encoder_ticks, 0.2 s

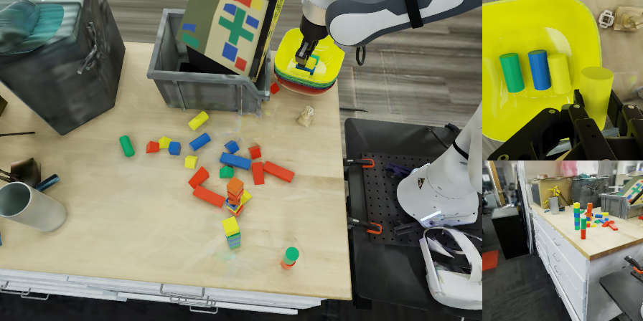R joints -21 -12 -16 -140 -9 134 -7, 382 -300 171, 4 -11 -99, 44 90 -8, 29. Camera 508 364 824, 4 -45 -89, -100 -8 0
1813,1911,1864,459,1945,3569,1972,29

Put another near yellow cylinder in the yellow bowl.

1804,1984,1813,505,1987,3592,1825,0
